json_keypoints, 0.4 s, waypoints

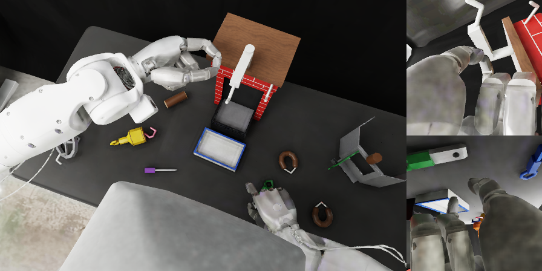R 321 -116 51, 23 28 -93, -92 -26 -31, 28, tips -46 -80 196, -44 -113 195, -22 -78 96, -3 -81 91, 17 -87 82. L 481 42 414, 0 -100 -8, 94 2 -34, 0, tips -34 98 185, -35 103 186, -17 82 97, 2 84 90, 22 86 82. Camera 197 -12 875, 30 9 -95, 28 -96 0
{"right": {"points": [292.6, -149.4, 163.0, 342.6, -109.8, 58.5, 298.5, -122.3, 43.8], "thumb": [-46.3, -79.5, 195.5], "index": [-43.8, -112.6, 194.8], "middle": [-22.4, -77.5, 95.9], "ring": [-3.2, -81.5, 91.0], "little": [16.6, -86.8, 82.2]}, "left": {"points": [481.4, 162.0, 423.6, 490.3, 42.6, 410.8, 471.4, 42.1, 417.5], "thumb": [-33.7, 98.4, 184.9], "index": [-35.0, 102.7, 185.6], "middle": [-16.6, 81.8, 97.2], "ring": [1.8, 83.6, 90.2], "little": [22.1, 85.8, 82.1]}}

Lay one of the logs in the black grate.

{"right": {"points": [249.3, -217.6, 153.2, 321.6, -184.1, 58.0, 262.7, -165.7, 41.2], "thumb": [-49.5, -72.8, 197.7], "index": [-47.0, -121.0, 197.0]}, "left": {"points": [481.4, 161.7, 423.8, 490.1, 42.3, 410.9, 471.3, 41.8, 417.7]}}
